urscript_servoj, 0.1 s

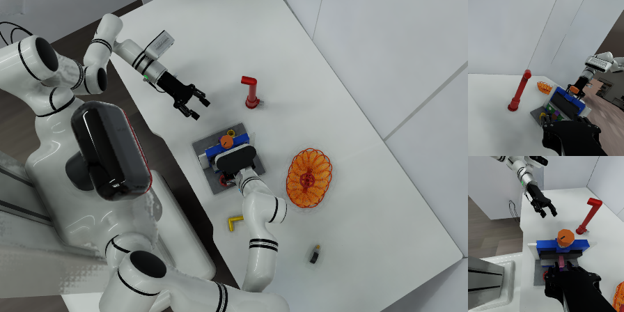R joints 36 90 -132 -91 -105 -53 -218, 297 -30 110, 6 56 -82, 99 -10 0, 25. L joints -16 -122 17 46 129 110 -77, 288 155 126, 39 -87 -29, -77 -48 42, 55. Camera 144 -314 1347, 13 24 -96, 87 -49 -1
servoj([0.6264, 1.5728, -2.3012, -1.5889, -1.8247, -0.9263, -3.8016]) # right
rq_move(138) # right
servoj([-0.2864, -2.1322, 0.3046, 0.7956, 2.2565, 1.9164, -1.3450]) # left
rq_move(0) # left

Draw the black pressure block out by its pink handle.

servoj([0.6321, 1.6154, -2.3176, -1.5490, -1.8467, -0.9027, -3.8105]) # right
